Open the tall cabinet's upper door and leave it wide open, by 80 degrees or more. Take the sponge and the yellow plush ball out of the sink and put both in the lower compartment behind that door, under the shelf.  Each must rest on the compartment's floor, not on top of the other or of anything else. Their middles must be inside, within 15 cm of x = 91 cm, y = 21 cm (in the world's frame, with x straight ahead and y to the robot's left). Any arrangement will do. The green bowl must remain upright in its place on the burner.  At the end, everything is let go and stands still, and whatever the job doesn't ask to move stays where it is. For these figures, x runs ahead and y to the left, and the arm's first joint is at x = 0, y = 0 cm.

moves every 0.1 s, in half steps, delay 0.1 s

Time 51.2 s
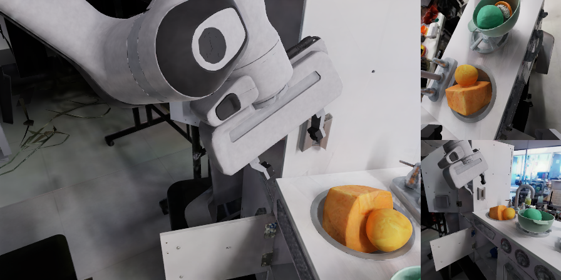C535 R534578350543590494414538466076e418483305

R648566497508540511500
R641560508504522507500
R637558514500512504500e594620560
R612550519e574608553
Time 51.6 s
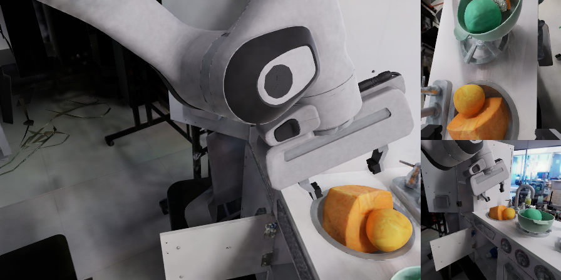C535 R551586347538592492408536485076e430495313

R592542523
R561530524494494501500
R541520521494494501500
R526512515495494503500
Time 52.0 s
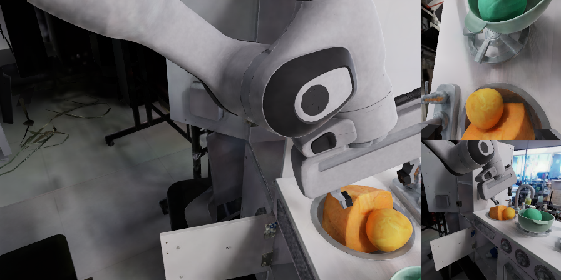C535 R560590349538592492408536487076e436503317

R521508509495494503500
R518508508496494502500
R515510508496494502500
R515510506
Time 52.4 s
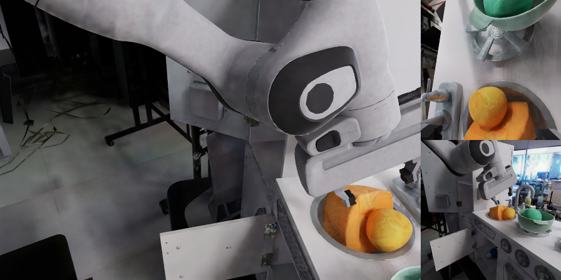C535 R561590349537592491408536485076e437505317

R512508505
R507502505
R504498503
hold
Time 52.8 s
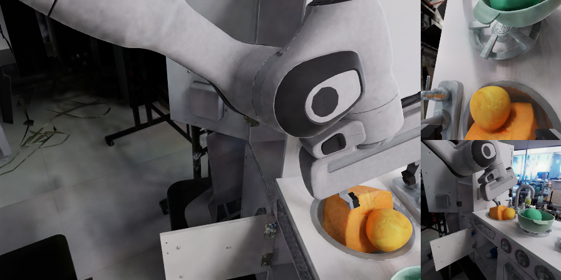C535 R563591350537592491408535483076e438507318

R497496499
R496498497
R496498497
R495500498
R495500498
R495500498
R495500498
R495500498
R503518496505498502500
R509536495508496502500
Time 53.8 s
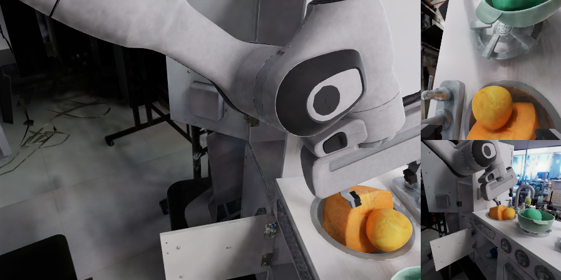C535 R563591350537593491408535484076e439508318

R519558492513494502500
R527574492516492500500
R532574496514494497500
R532566501512494496500
